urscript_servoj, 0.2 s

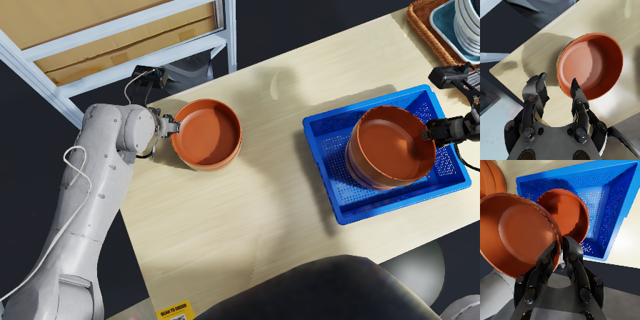R joints -146 -18 146 -105 9 4 66, 315 -463 215, 29 30 -91, -10 -94 -34, 10. L joints 24 -81 -29 -51 30 2 -61, 570 32 137, 27 -31 -91, -53 -84 13, 42. Camera 202 1 1062, 24 -10 -97, -37 -93 0
servoj([-2.5412, -0.3182, 2.5543, -1.8305, 0.1633, 0.0682, 1.1584]) # right
rq_move(233) # right
servoj([0.4135, -1.4181, -0.5122, -0.8927, 0.5280, 0.0265, -1.0733]) # left
rq_move(166) # left

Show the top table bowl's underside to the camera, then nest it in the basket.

servoj([-2.5510, -0.3275, 2.5636, -1.8528, 0.0863, 0.0802, 1.1225]) # right
rq_move(255) # right
rq_move(167) # left
